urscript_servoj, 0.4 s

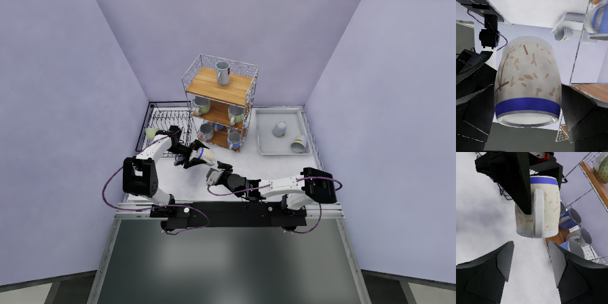R joints 81 81 38 32 35 -29, 170 62 196, 69 71 -15, 64 -50 58, 54. L joints -7 88 61 -64 56 -95, 236 116 196, -11 -80 -59, 99 -7 -9, 80. Camera -181 -1 956, 50 0 -87, -1 -100 -1
servoj([1.4124, 1.4107, 0.6608, 0.5649, 0.6062, -0.5133]) # right
rq_move(104) # right
servoj([-0.1164, 1.5295, 1.0563, -1.1101, 0.9788, -1.6552]) # left
rq_move(32) # left

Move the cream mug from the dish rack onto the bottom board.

servoj([1.3760, 1.4521, 0.7094, 0.5969, 0.5761, -0.5231]) # right
rq_move(103) # right
rq_move(147) # left
